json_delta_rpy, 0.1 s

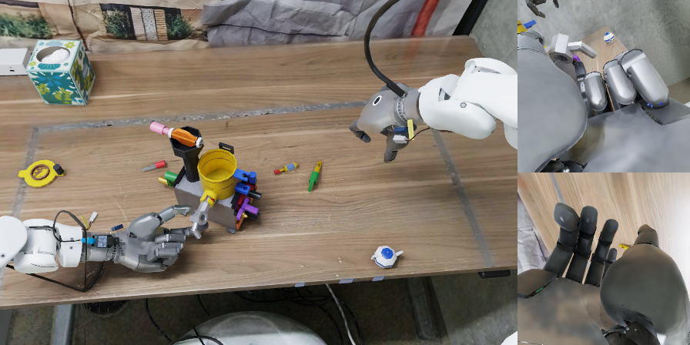R 504 -275 209, -14 5 -99, 89 43 -10, 47, tips -69 134 238, -71 194 236, -92 134 186, -105 129 163, -107 127 139. L 410 88 123, -4 -88 47, -19 -46 -87, 47, tips -76 132 220, -75 192 221, -36 153 135, -15 153 131, 1 157 123. Camera 23 -17 876, 55 -3 -84, -5 -100 0

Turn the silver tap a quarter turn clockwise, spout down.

{"right": {"grip": 0.53}, "left": {"position": {"x": 0.4, "y": -1.7, "z": 0.5}, "grip": 0.52}}
